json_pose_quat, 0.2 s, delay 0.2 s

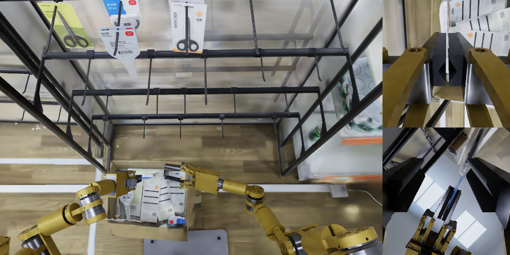R 388 52 519, 30 93 -20, -73 9 -68, 44. L 362 170 546, 29 -27 -92, -95 6 -32, 2. Camera 68 -50 1909, 35 -1 -94, -5 -100 -1
{"right": {"position": [0.388, 0.052, 0.519], "rotation": [0.611, -0.657, 0.412, 0.156], "gripper": 0.044}, "left": {"position": [0.362, 0.170, 0.546], "rotation": [0.018, -0.655, 0.728, -0.202], "gripper": 0.002}}

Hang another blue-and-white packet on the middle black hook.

{"right": {"position": [0.390, 0.050, 0.519], "rotation": [0.613, -0.655, 0.414, 0.155], "gripper": 0.045}, "left": {"position": [0.375, 0.154, 0.533], "rotation": [0.062, -0.630, 0.731, -0.254], "gripper": 0.000}}
